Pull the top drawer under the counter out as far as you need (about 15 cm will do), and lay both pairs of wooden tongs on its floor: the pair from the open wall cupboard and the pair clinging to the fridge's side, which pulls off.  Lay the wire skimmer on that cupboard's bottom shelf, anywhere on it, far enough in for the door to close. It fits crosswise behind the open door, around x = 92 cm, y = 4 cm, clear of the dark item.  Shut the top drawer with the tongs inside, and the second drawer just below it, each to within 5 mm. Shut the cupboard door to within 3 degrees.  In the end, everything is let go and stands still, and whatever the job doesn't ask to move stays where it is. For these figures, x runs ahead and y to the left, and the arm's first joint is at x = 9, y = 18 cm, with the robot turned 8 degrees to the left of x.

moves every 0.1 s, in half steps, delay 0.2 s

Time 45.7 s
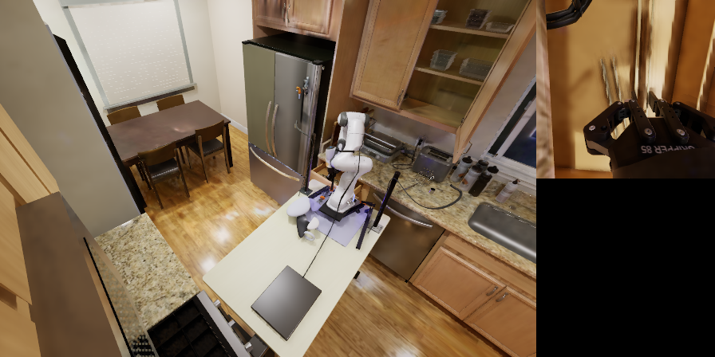C541 R639881682517598486430502428027e646712657

R502502499498500501510
hold
hold
hold
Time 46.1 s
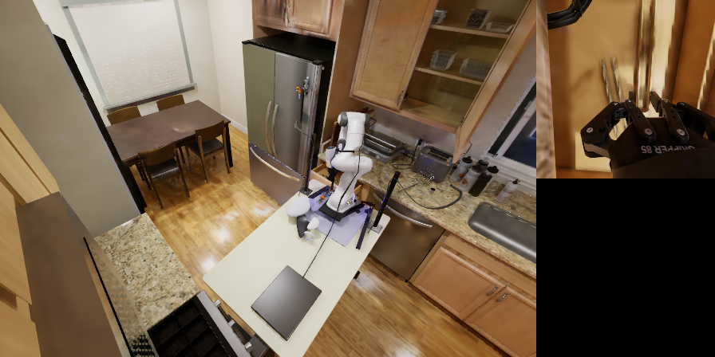C541 R640881682517598486430502429037e646712657

hold
hold
hold
hold
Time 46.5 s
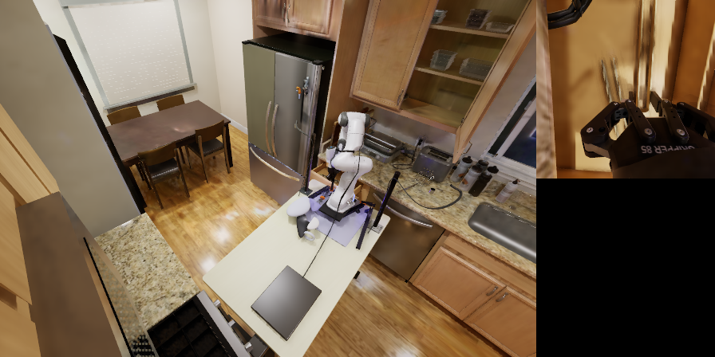C541 R640881682516598486430501429037e647712657

hold
hold
hold
hold
